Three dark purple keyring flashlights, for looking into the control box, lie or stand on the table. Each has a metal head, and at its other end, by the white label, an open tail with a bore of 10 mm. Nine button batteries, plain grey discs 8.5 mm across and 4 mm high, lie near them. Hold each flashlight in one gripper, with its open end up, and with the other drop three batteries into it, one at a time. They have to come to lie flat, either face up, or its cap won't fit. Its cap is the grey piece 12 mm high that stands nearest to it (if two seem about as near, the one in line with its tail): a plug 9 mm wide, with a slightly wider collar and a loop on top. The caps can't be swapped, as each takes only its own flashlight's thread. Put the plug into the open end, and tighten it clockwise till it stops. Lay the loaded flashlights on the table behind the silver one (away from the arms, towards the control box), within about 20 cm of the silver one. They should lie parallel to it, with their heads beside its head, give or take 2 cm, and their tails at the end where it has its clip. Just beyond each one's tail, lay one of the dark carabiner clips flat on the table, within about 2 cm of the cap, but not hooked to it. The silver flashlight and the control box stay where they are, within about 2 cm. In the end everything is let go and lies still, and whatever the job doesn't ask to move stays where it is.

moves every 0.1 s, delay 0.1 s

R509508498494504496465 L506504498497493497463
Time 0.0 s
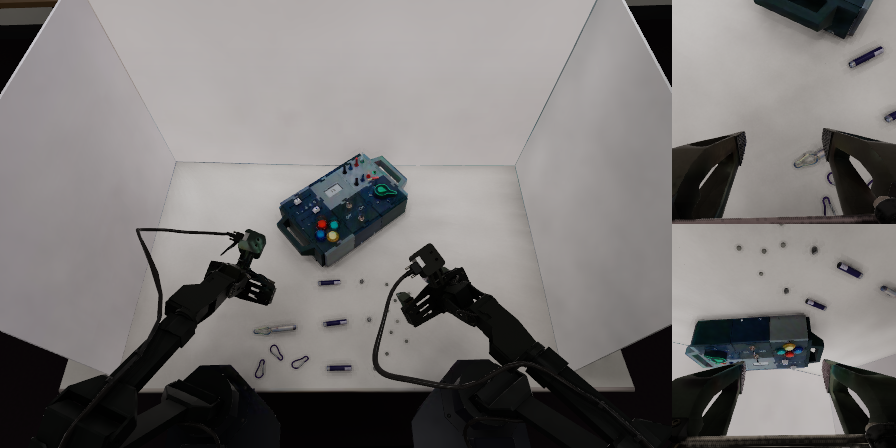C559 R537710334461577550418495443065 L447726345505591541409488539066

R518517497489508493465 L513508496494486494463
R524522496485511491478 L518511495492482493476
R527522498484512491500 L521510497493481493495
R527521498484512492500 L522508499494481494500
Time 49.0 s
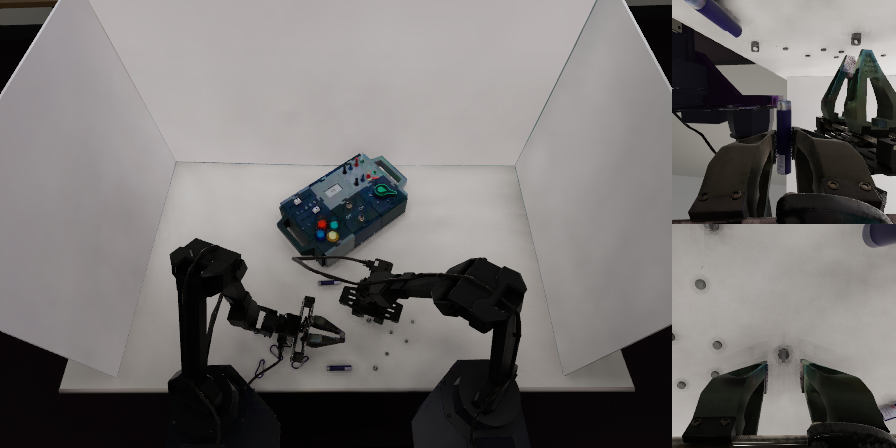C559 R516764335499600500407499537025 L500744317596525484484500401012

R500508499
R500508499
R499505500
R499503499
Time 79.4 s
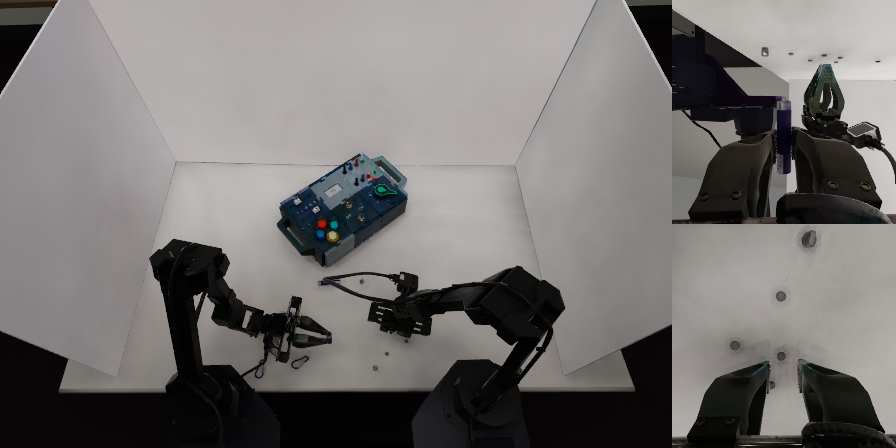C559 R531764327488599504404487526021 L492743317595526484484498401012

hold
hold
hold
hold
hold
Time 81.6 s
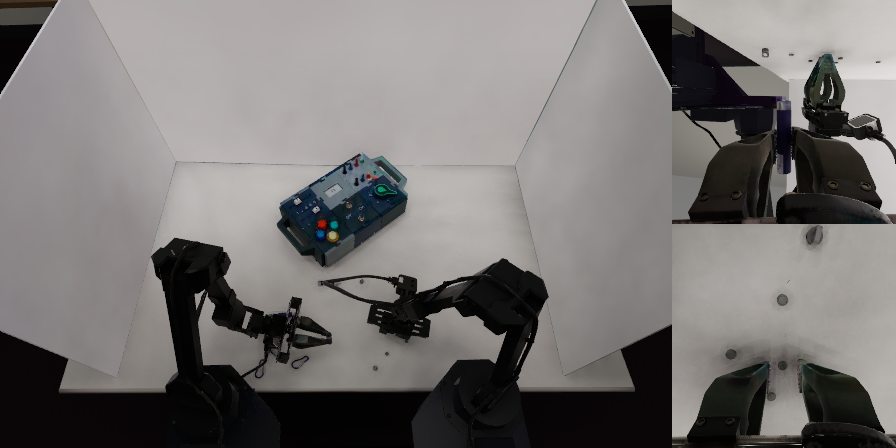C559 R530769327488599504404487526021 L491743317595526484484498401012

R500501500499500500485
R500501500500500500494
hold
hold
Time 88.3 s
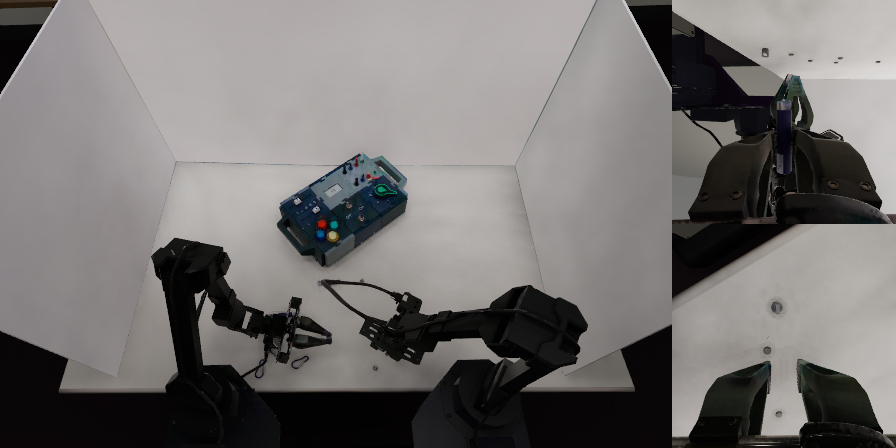C559 R524760314486599508414484548020 L491743317595526484484498401012

R511515494498500497500
R510514495
R510511494498501497500
R510507495498501497500
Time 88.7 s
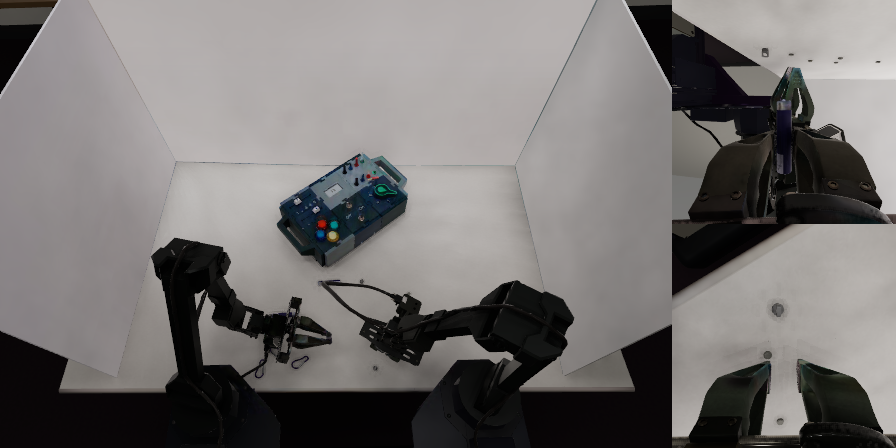C559 R524763314486599508414484549020 L491743317595526484484498401012

R510506494498500497500
R510506494498500497500
R510506494498500497500
R510506494498500497500
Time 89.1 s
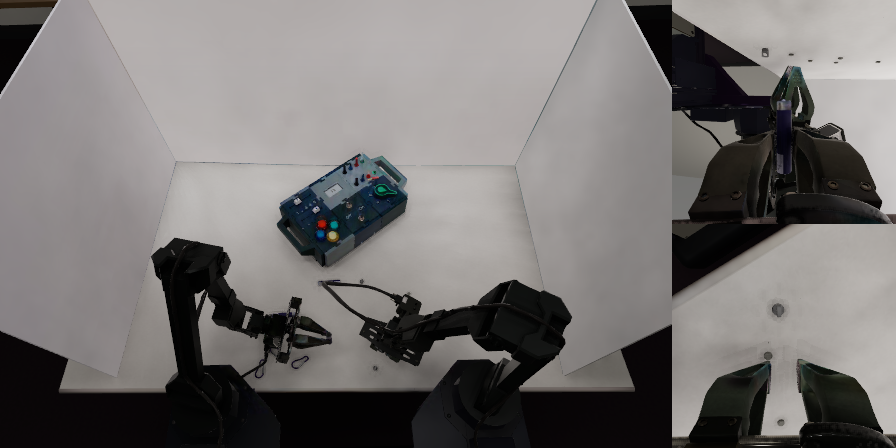C559 R524763314486599507414484549020 L491743317595526484484498401012

R508504496
R505503498
R502502498
R501501498
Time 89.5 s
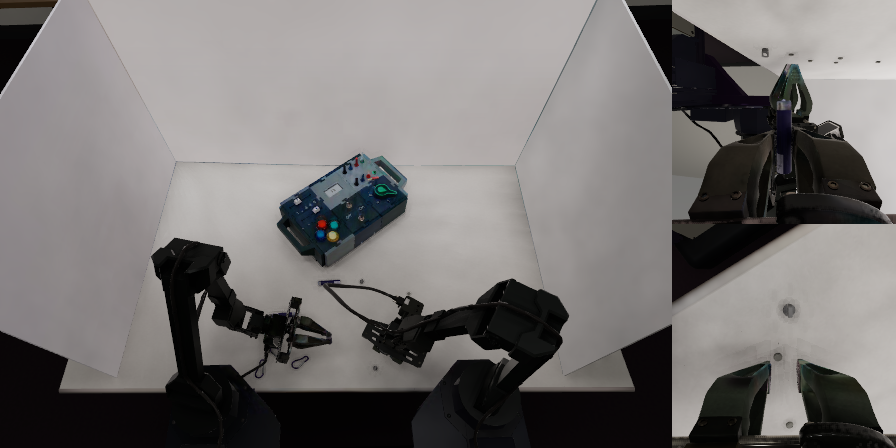C559 R526764313488599506414487550020 L491743317595526484484498401012

R500500500
hold
R501504500
R500506500
R500508500
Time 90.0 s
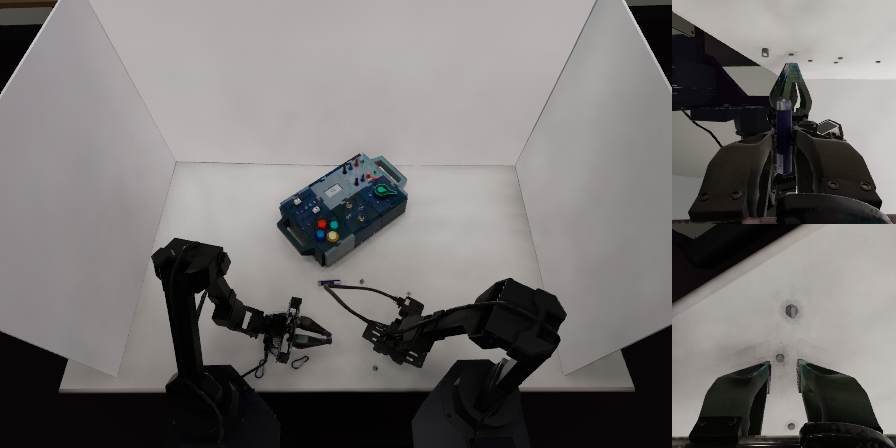C559 R527765313489599506414487549020 L491743317595526484484498401012

R501508500
R501508500
R501509500
R500506501
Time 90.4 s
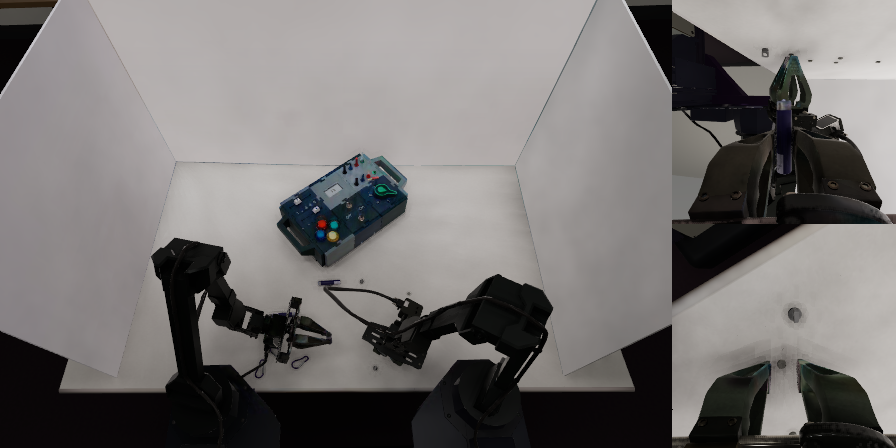C559 R527768313489599506414487549020 L491743317595526484484498401012

R501503500
hold
hold
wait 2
R501500501500501500486
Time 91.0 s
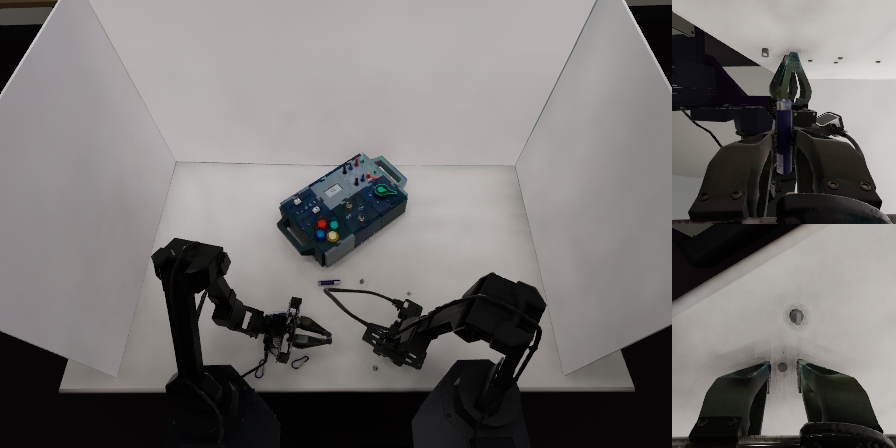C559 R527769313489599506413487548020 L491743317595526484484498401012

R501500501500501500486
R500500501500501501494
hold
hold
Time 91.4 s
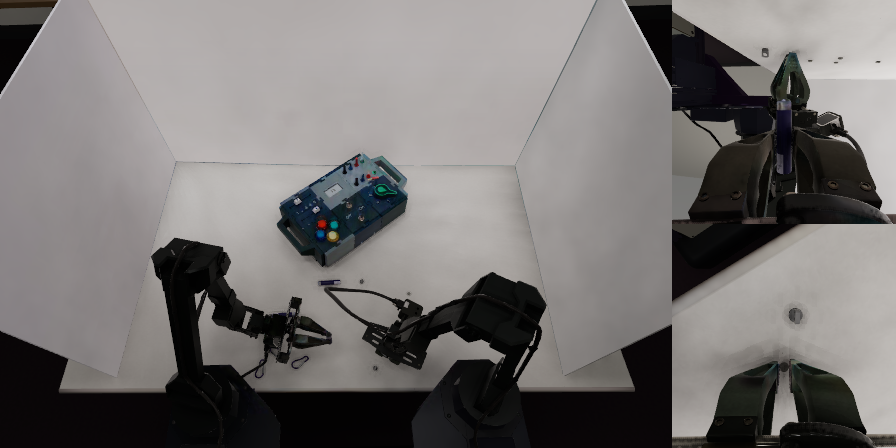C559 R527769313488599506414487549007 L491743317595526484484498401012

hold
R489481501500496500500
R479463501500491500500
R462452505501486501500
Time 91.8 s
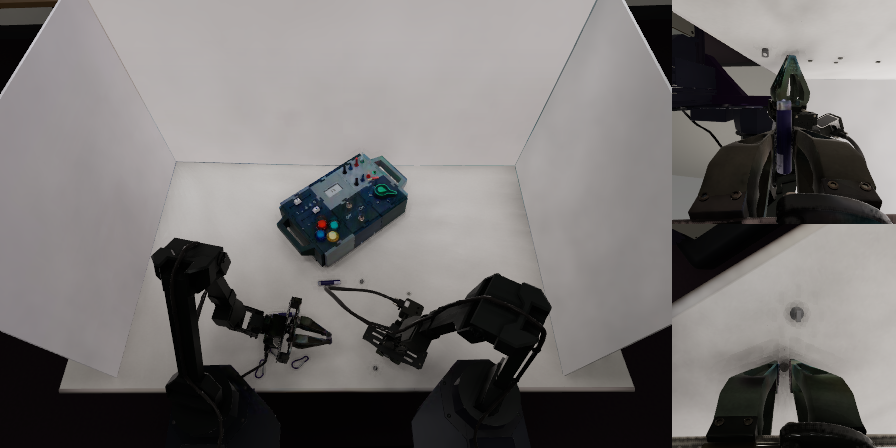C559 R526766313489599505413488548007 L491743317595526484484498401012

R453450505501482502500
R449451505501481502500
R448450505501481502500
R447449505501481502500
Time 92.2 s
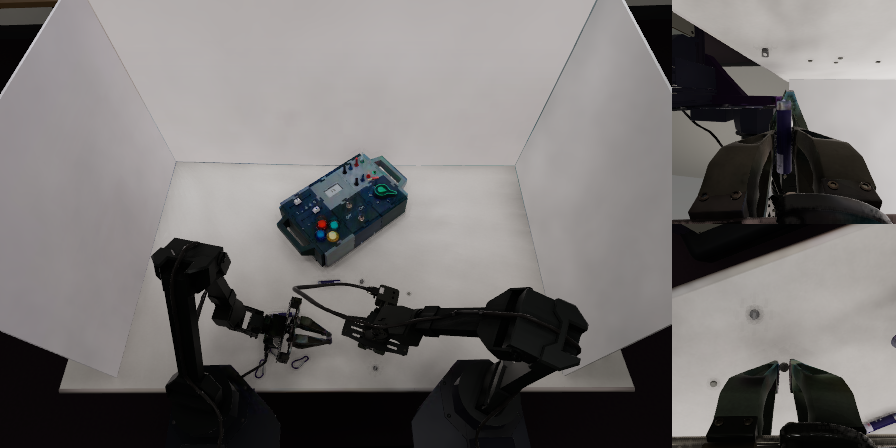C559 R513751314489599503405489531007 L491743317595526484484498401012

R447448505501481503500
R448451505501481503500
R450456505501480503500
R465474503501487502500
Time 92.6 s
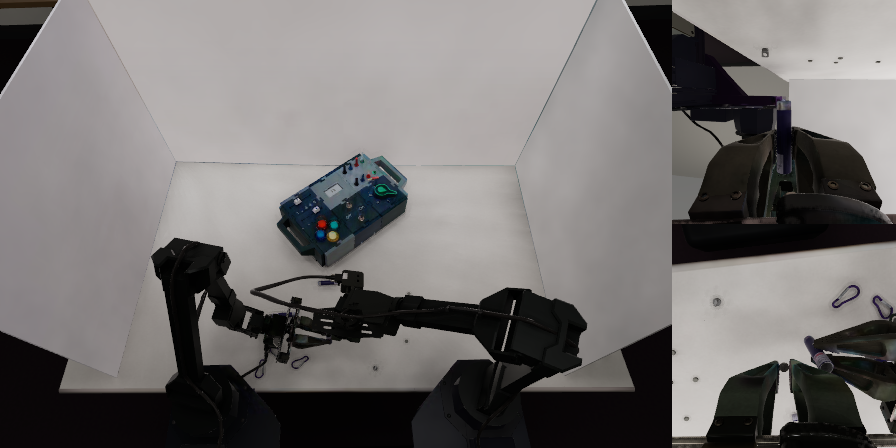C559 R498736315489599500401489509007 L491743317595526484484498401012

R479489500501494502500
R488498500501497502500
R490500499501497503500
R490500500501498503500
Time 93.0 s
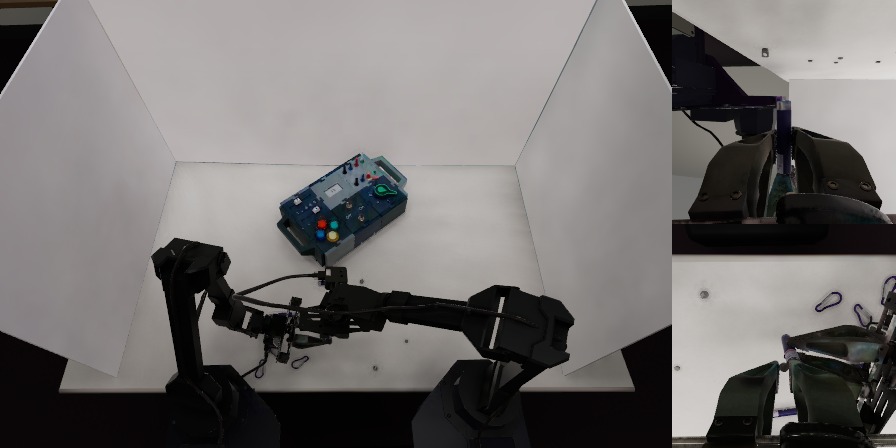C559 R493734316489599499401489502007 L491743317595526484484498401012

R492499499501498503500
R494498499
R495496498
R495497498
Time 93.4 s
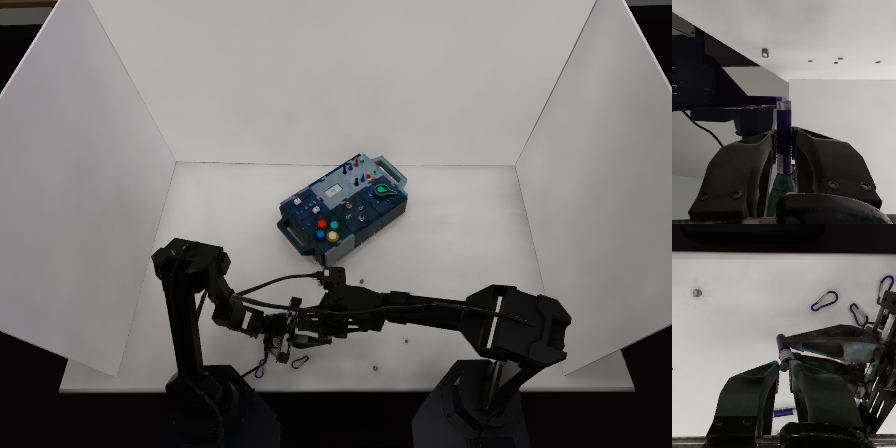C559 R492735316488599499401488502007 L491743317595526484484498401012

R496497498
R496496498
R496497499
R496497498
R497497500
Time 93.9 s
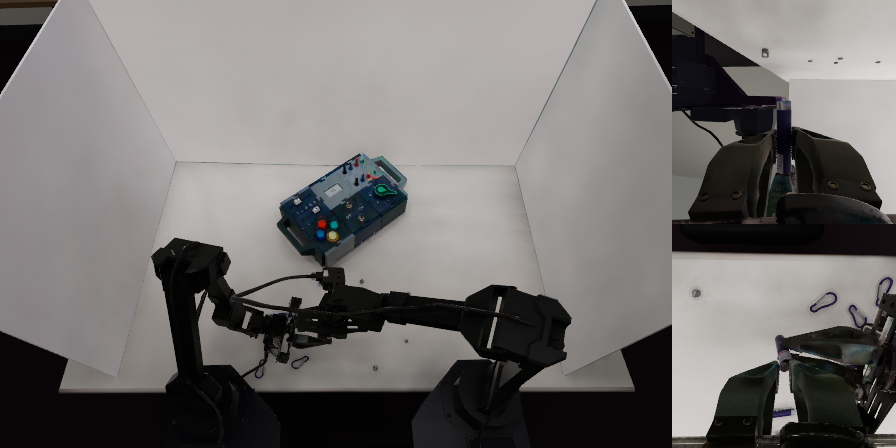C559 R492735316487599499401487501007 L491743317595526484484498401012

R498497500
R498497501
R498497501
R498498501
R498497501
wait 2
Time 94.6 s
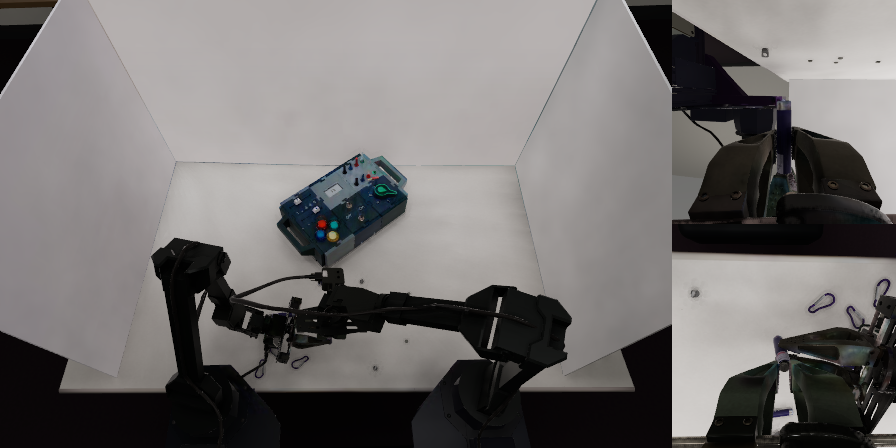C559 R491734315487599499401487500007 L491743317595526484484498401012

hold
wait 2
R500500500500500499514
R500500500500501500514
R501501501500501500509
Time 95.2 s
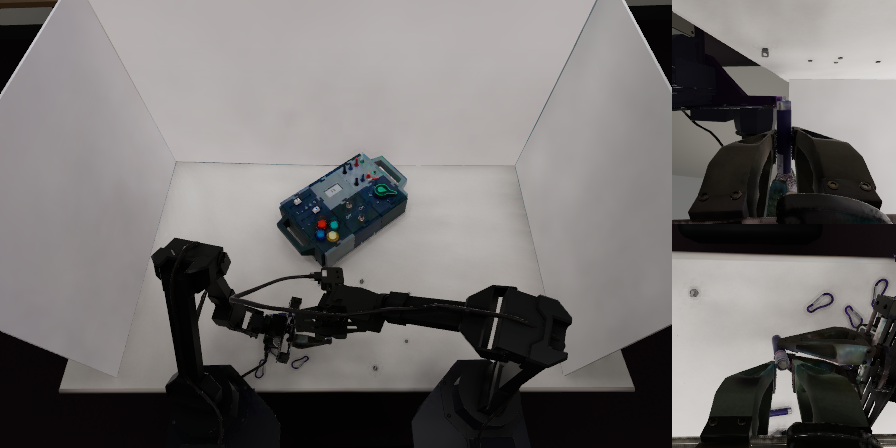C559 R491734315487599500401487500015 L491743317595526484484498401012

hold
hold
hold
R513492500500504499500
R525483502500507499500
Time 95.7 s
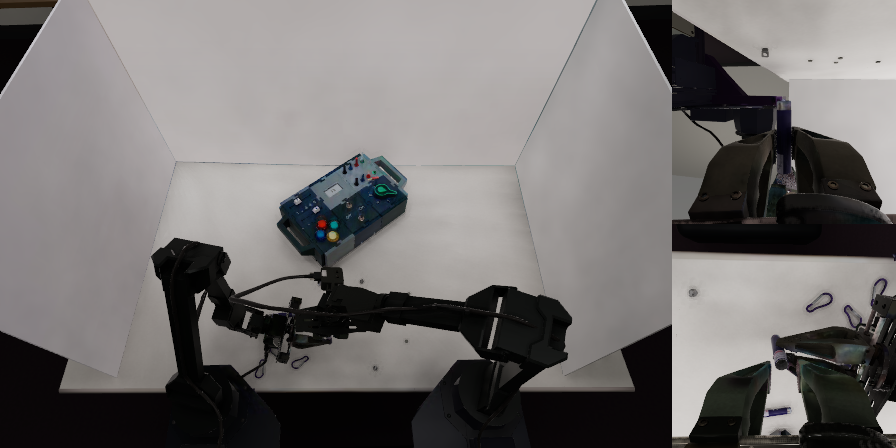C559 R491733315486599500401486500020 L491743317595526484484498401012

R534494503500509499500
R539512505500511499500
R538524504499511499500
R538527504499511499500
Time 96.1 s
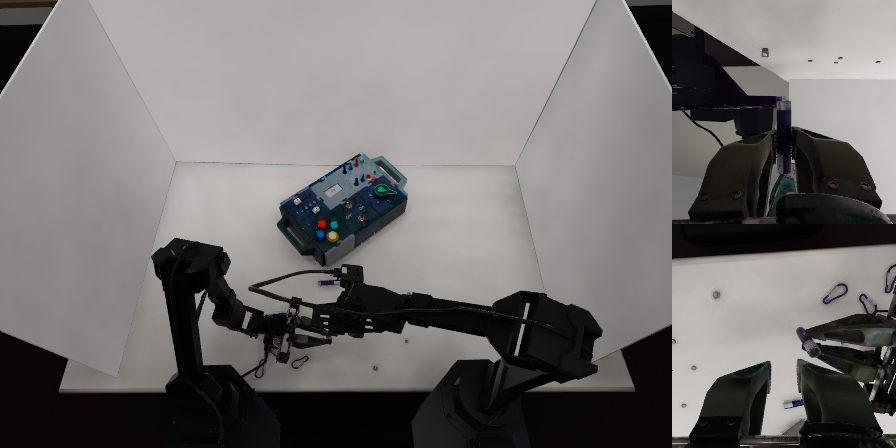C559 R501732316486599502402486510020 L491743317595526484484498401012

R538527504499511499500
R538527503499511499500
R538527502499511499500
R538527503499512499500
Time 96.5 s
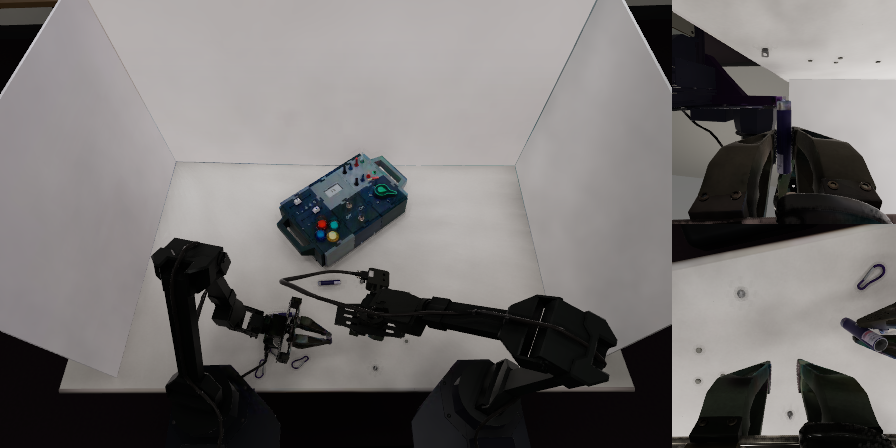C559 R512740318486599503403485522020 L491743317595526484484498401012

R538528502499511498500
R539528502499511498500
R539528501499511499500
R539528501499511499500
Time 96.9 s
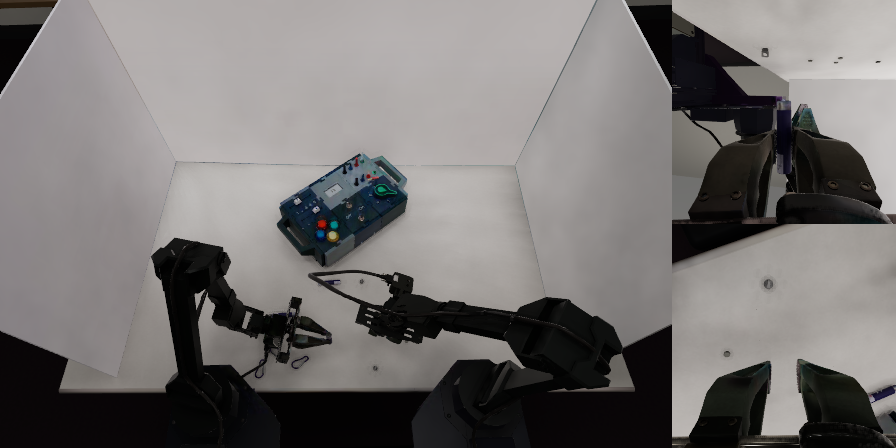C559 R524748320486599505407485534020 L491743317595526484484498401012

R536527500498510498500
R531526498498509498500
R526523497498507498500
R522520496498506498500
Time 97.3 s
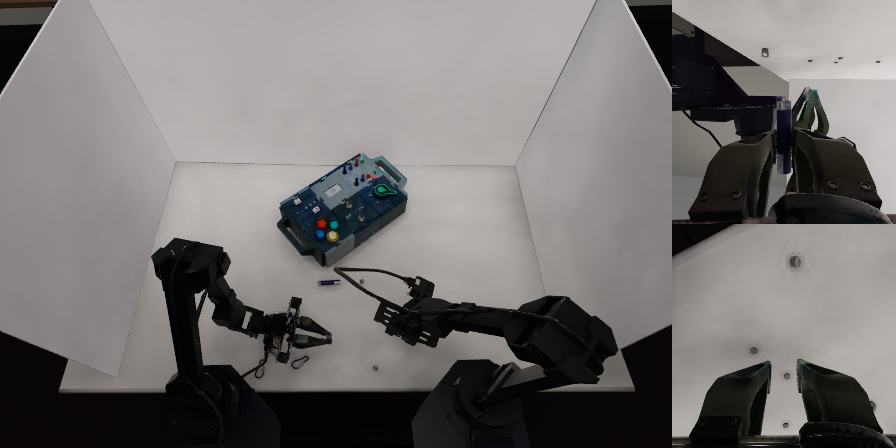C559 R533755321486599508412484544020 L491743317595526484484498401012

R519517496497505498500
R517514496498504498500
R513511495498503498500
R510512493497501498500
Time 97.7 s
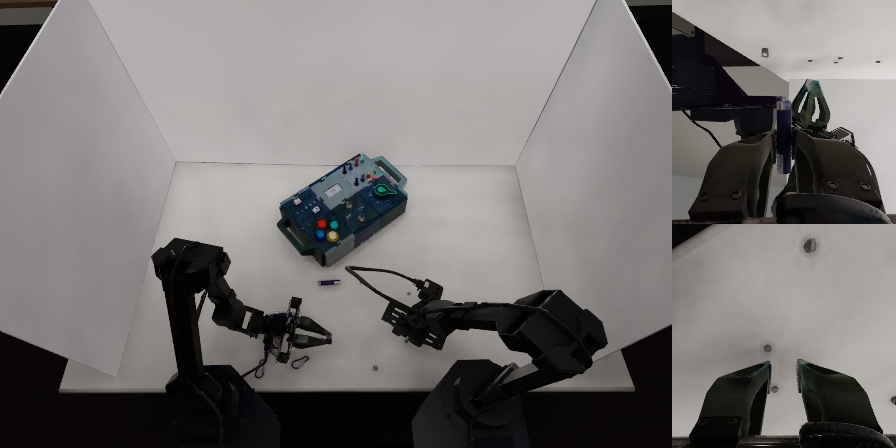C559 R538759322487599508414484549020 L491743317595526484484498401012

R508512494497500498500
R507513495497501498500
R508514494497501498500
R507513494
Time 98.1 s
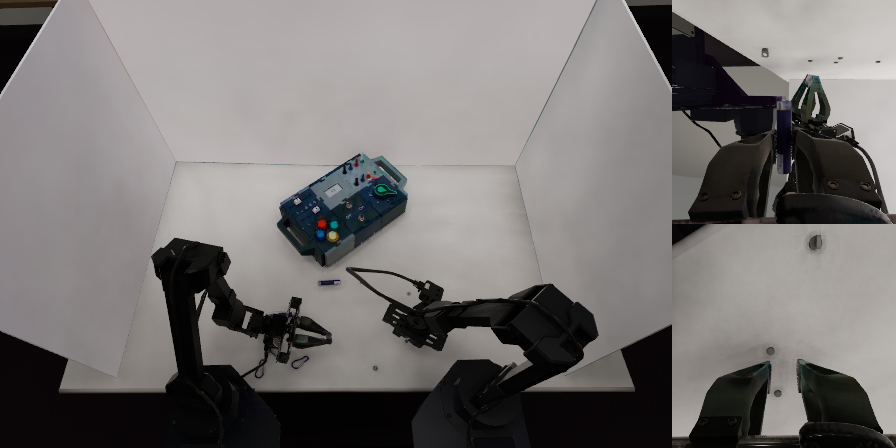C559 R538762322487599508414485549020 L491743317595526484484498401012

R507510494
R507507494
R507506493
R507505493
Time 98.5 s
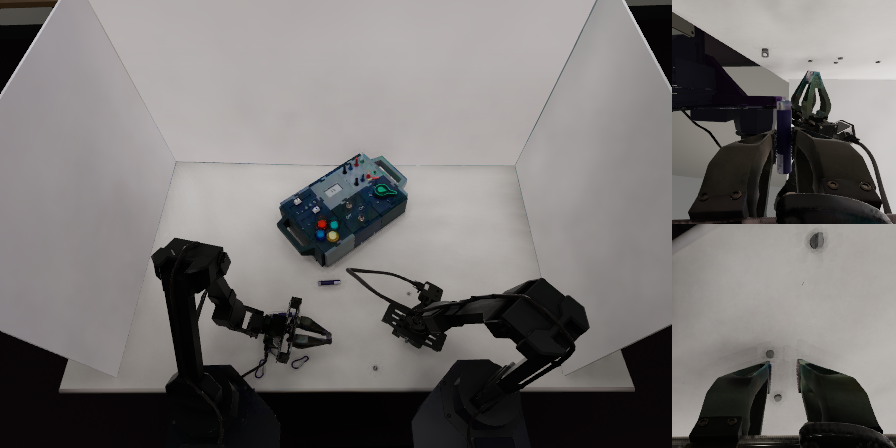C559 R538763322487599508414485549020 L491743317595526484484498401012

R508505493
R508505494
R506504495
R503503497
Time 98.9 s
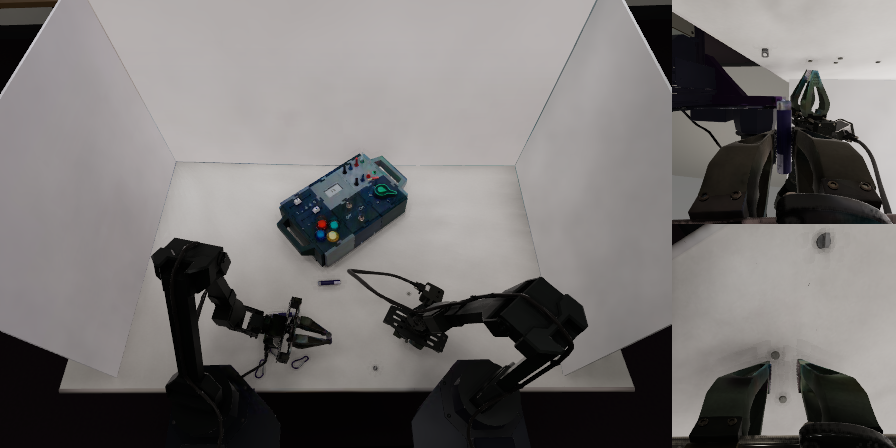C559 R539764321488599507414486550020 L491743317595526484484498401012

R502501498
hold
hold
hold
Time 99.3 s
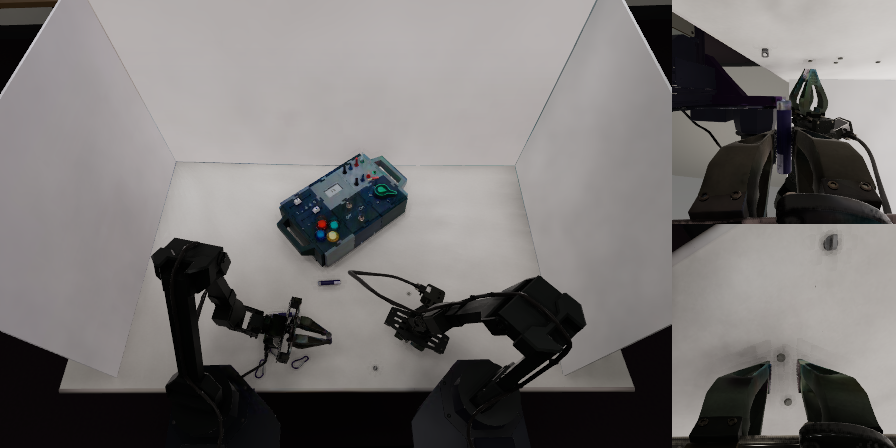C559 R540764321489599506414487550020 L491743317595526484484498401012

hold
R499503501
R500507500
R500508500
R500509500
R500509501
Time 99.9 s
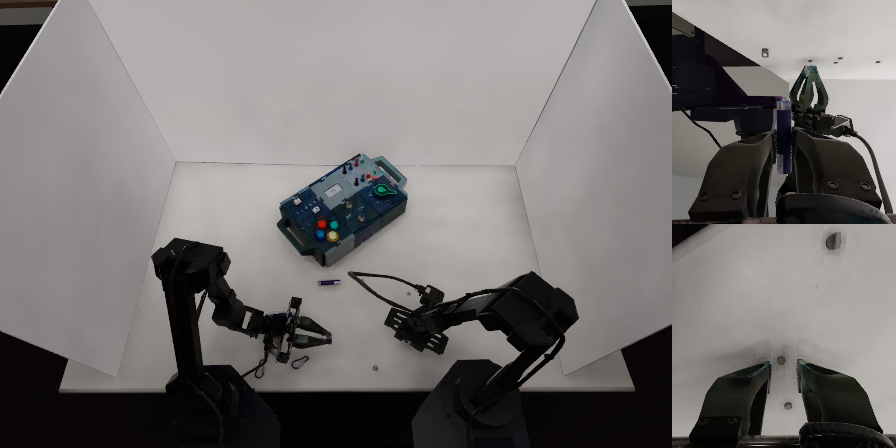C559 R540766321488599506414487549020 L491743317595526484484498401012

R501509500
R500506501
R500503500
hold
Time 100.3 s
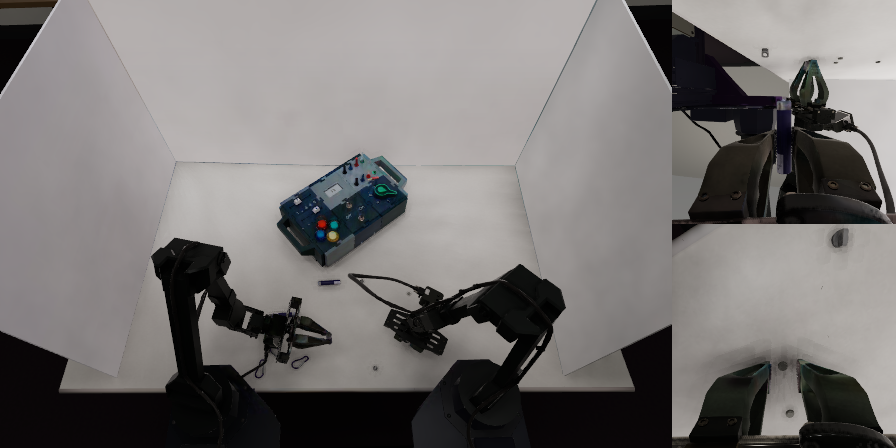C559 R540769321488599506414487550020 L491743317595526484484498401012

hold
hold
hold
R500500500500500500487
R500500500500500500487
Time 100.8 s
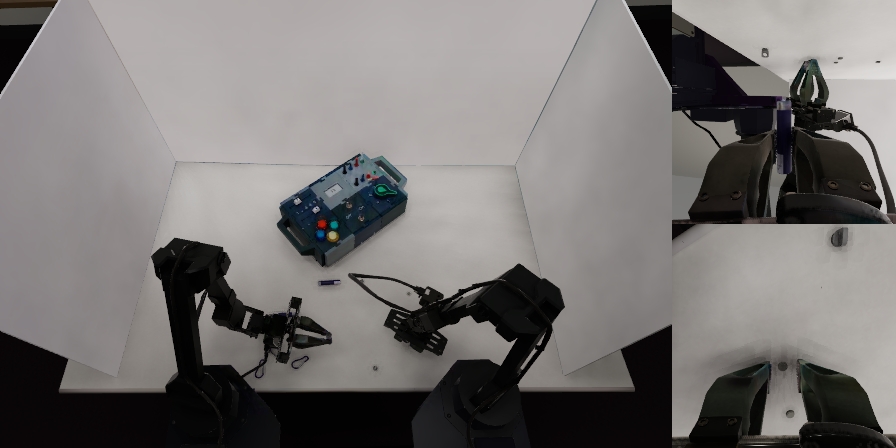C559 R540769321488599506414487550017 L491743317595526484484498401012

R500500500501500500493
hold
hold
hold
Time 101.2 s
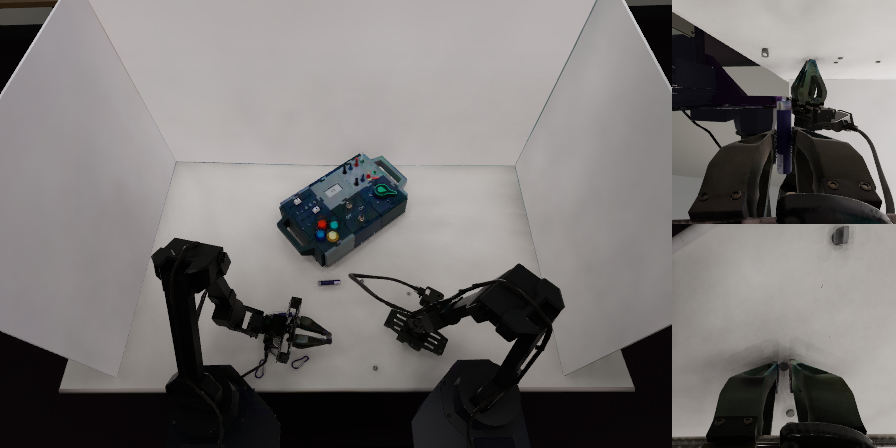C559 R540769321488599507414487550007 L491743317595526484484498401012

R488484499500497500500
R477469498500493500500
R461460498501487500500
R451458501502484501500
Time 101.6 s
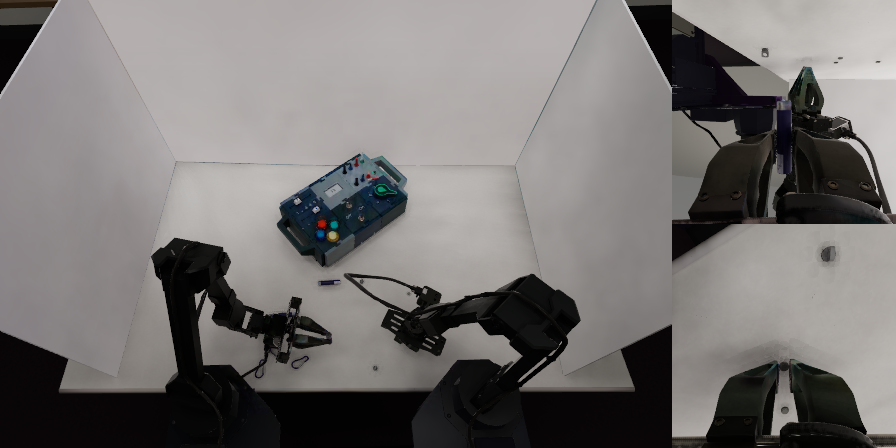C559 R537763319489599505413488547007 L491743317595526484484498401012

R446459501502483501500
R444458501501484502500
R444458500501485502500
R443457500501485502500
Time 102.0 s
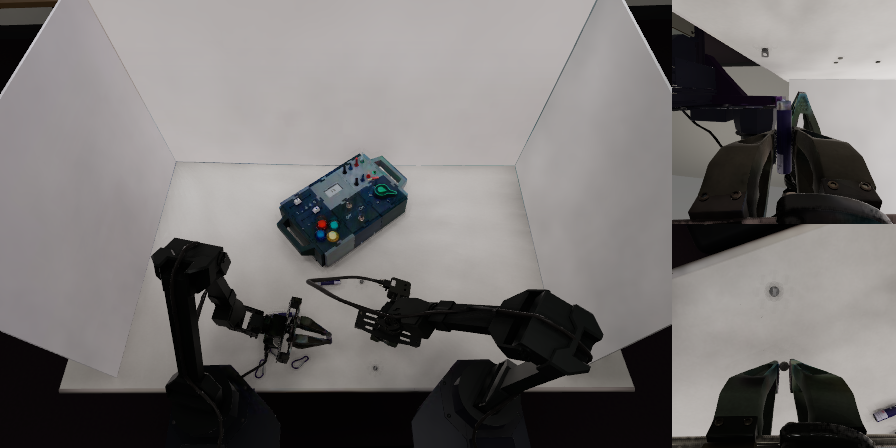C559 R520751318489599502405489530007 L491743317595526484484498401012

R442456499502484502500
R442456500502484502500
R451465500501486502500
R462474500501489502500
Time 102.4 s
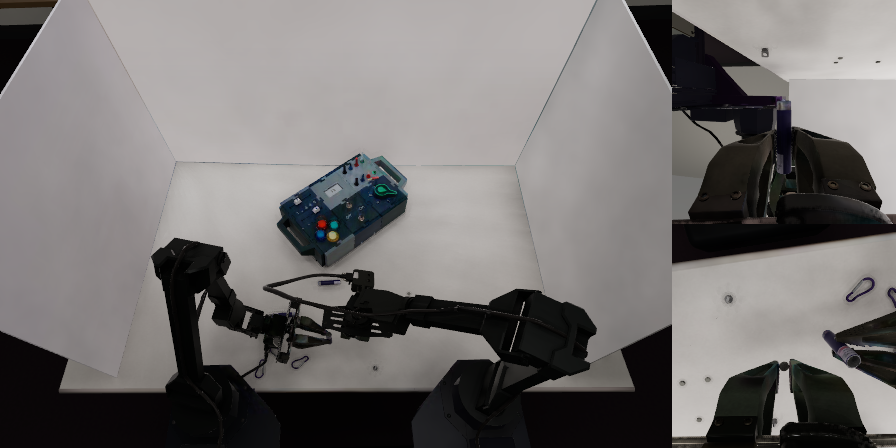C559 R503738316488599501402488513007 L491743317595526484484498401012

R471480500501492502500
R475483500502493502500
R478485500501494502500
R481487500501495502500
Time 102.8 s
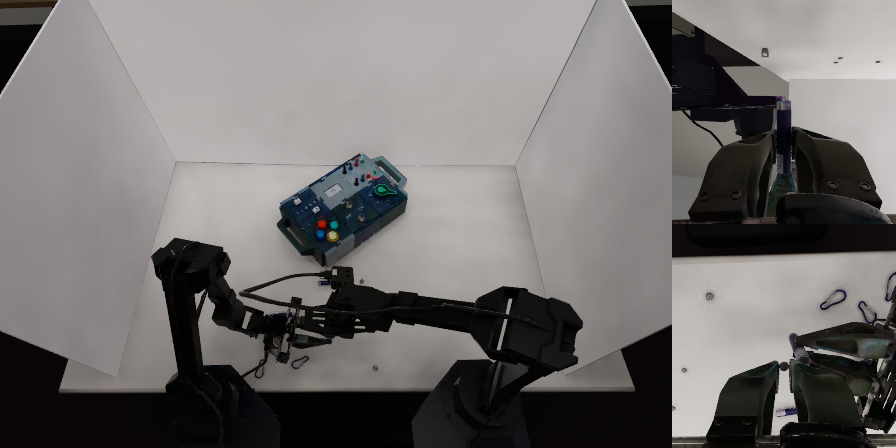C559 R495734316489599499401489504007 L491743317595526484484498401012

R486492501501496502500
R489497501502497502500
R491500501502498503500
R491501501502499503500
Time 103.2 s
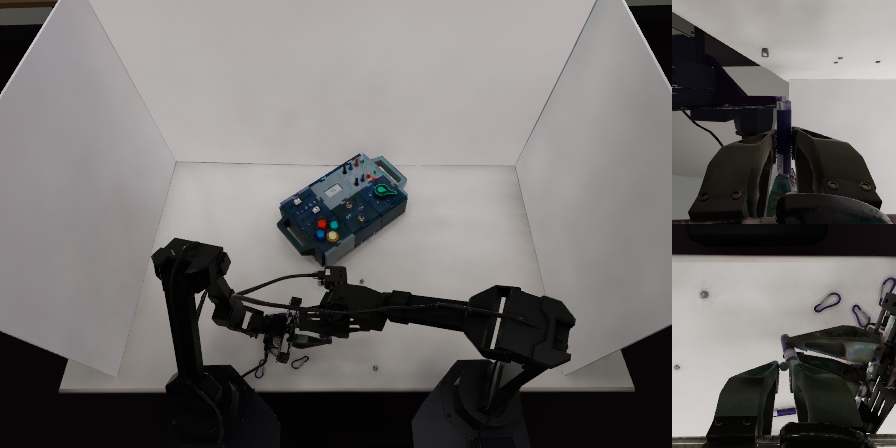C559 R493733316489599499401489502007 L491743317595526484484498401012

R493501501
R496500500
R496498499
R496497499
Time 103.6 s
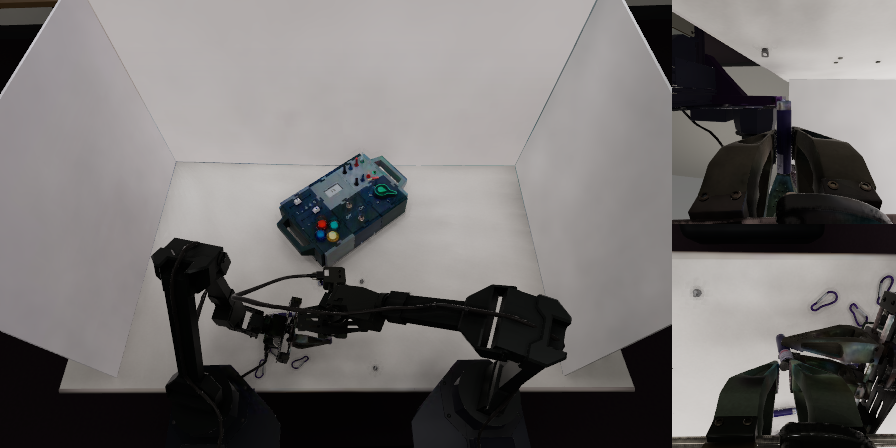C559 R492735316488599500401488501007 L491743317595526484484498401012

R496497499
R496497499
R496497499
R497497500
R497497501
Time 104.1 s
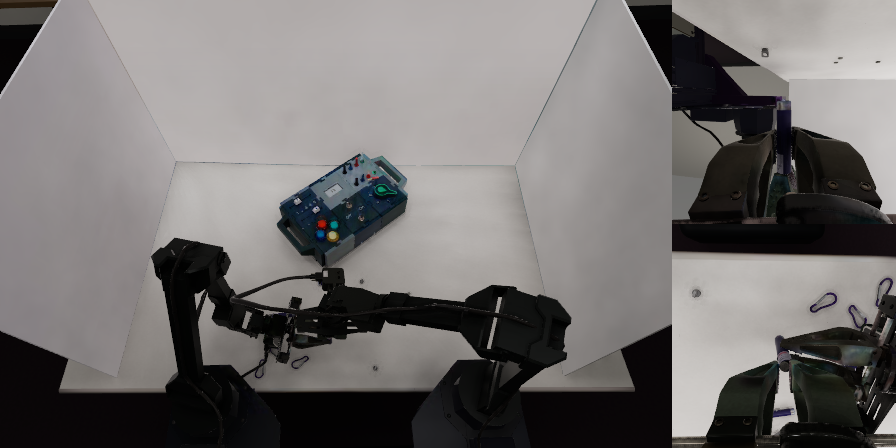C559 R492735315487599500401487500007 L491743317595526484484498401012

R498497501
R498497501
R498497501
R498497501
R499498501
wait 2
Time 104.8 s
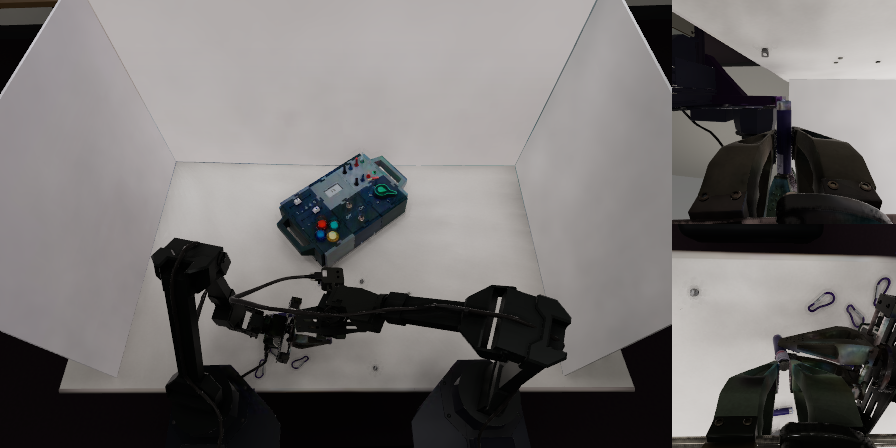C559 R491734316487599500401487500007 L491743317595526484484498401012

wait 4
R500500500500500500515
R500500500500500500515
R499499500500500500509
R500500500
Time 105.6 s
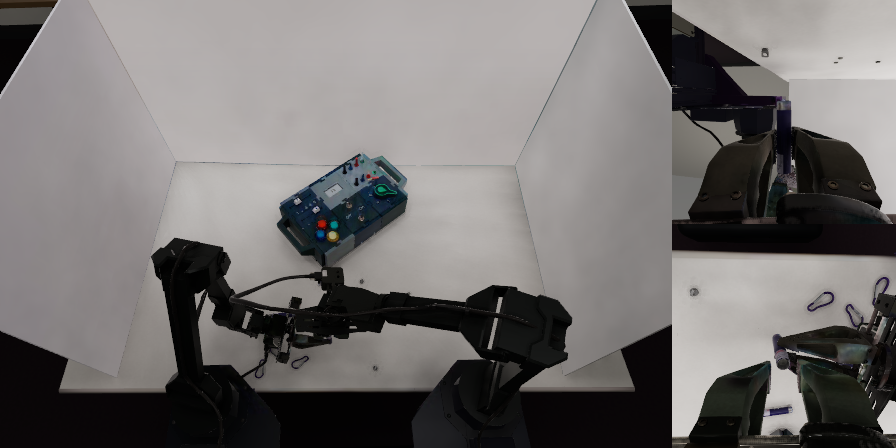C559 R491734316487599500401487500020 L491743317595526484484498401012

hold
hold
R508491497499503499505
R516482493499506498505
R523495490499510498500
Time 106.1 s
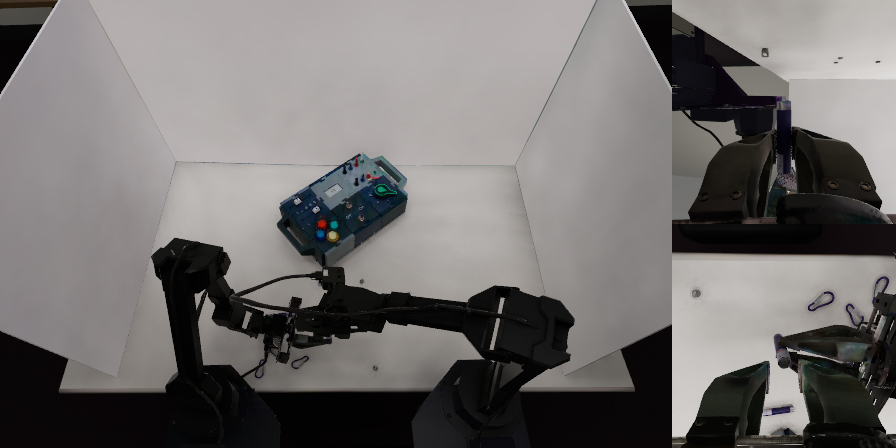C559 R492732315487599500401487503023 L491743317595526484484498401012

R529516486499511496500
R529527486498510495500
R529530485498509495500
R531531485499510496500
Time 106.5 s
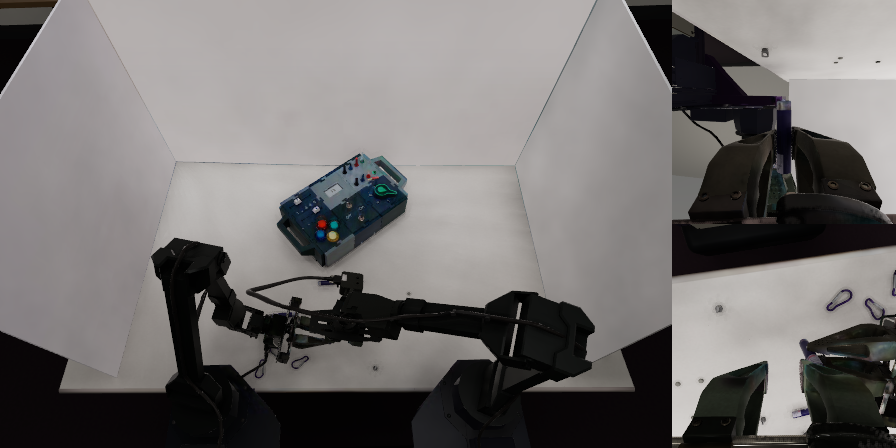C559 R500735312490599501402490516025 L491743317595526484484498401012

R529530485499509496500
R530531485499510496500
R531532485498510495500
R531530486498509495500
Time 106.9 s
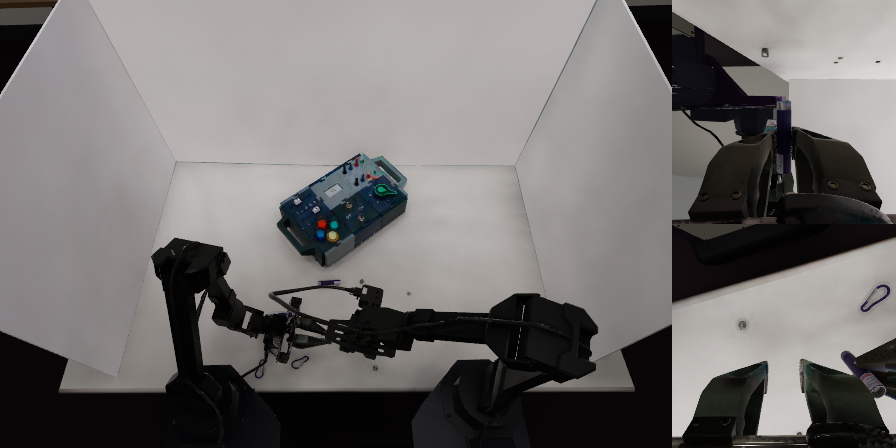C559 R509744308492600502405492529025 L491743317595526484484498401012

R526531488498509495500
R522532489498508495500
R518529490498507495500
R516525492498505495500
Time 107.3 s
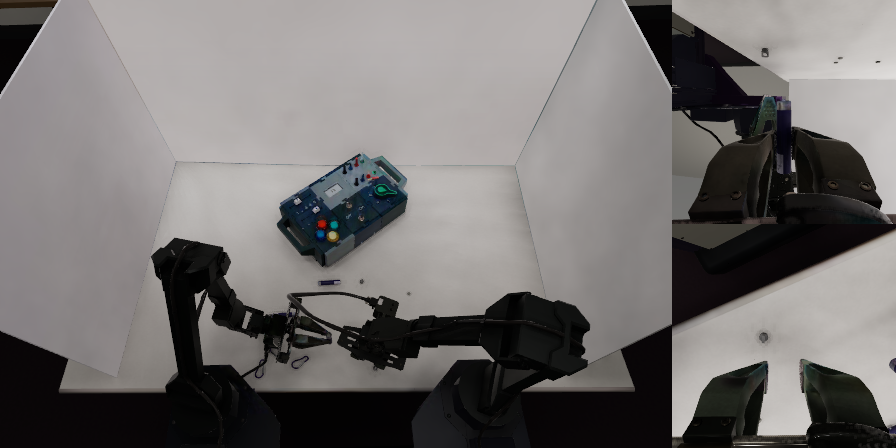C559 R515752306495600502409495541025 L491743317595526484484498401012

R515521493498504495500
R514518493498503496500
R512517494498502496500
R511516495499501497500
